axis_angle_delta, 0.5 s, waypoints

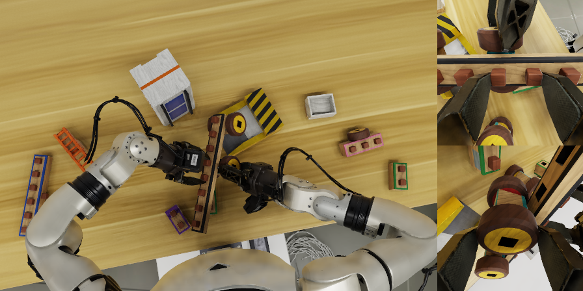R 227 -56 120, 50 61 -61, -7 73 68, 51. L 231 2 134, -26 -65 -72, -94 35 2, 45. Camera 126 -11 894, 19 -4 -98, -18 -98 0

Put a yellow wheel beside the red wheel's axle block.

right position: 0.6 1.3 1.6; rotation: 0.75 -0.59 0.29 2.8; gripper: 1.1
left position: -0.9 -0.3 -0.3; rotation: -0.37 0.67 -0.64 1.5; gripper: 0.0
